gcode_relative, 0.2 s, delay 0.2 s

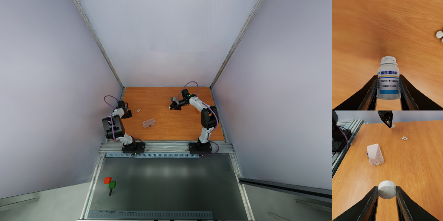R 334 -38 173, -10 85 -51, 99 7 -8, 23. L 305 402 54, 29 9 -95, 31 -95 0, 27. Camera -162 6 967, 50 0 -86, 0 -100 0

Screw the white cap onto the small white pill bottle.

T1 G91 G1 X0.0 Y0.0 Z0.0 A0.0 B0.0 C0.0 S0.0
T2 G91 G1 X-0.1 Y-0.9 Z-2.4 A-1.6 B4.8 C-0.1 S0.0
